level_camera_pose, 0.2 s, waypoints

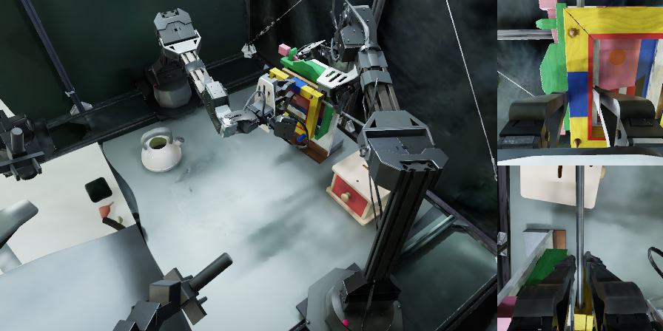R 217 515 621, 4 100 -2, -71 2 -70, 7. L 108 518 711, 74 3 67, -3 100 -1, 25. Camera 794, -1 76 65, 100 1 0
R554629405504600498429502430007 L527629428574503567497600499025

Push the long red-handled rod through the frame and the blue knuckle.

R553629407504600499428502431000 L527629428574503567497600499000
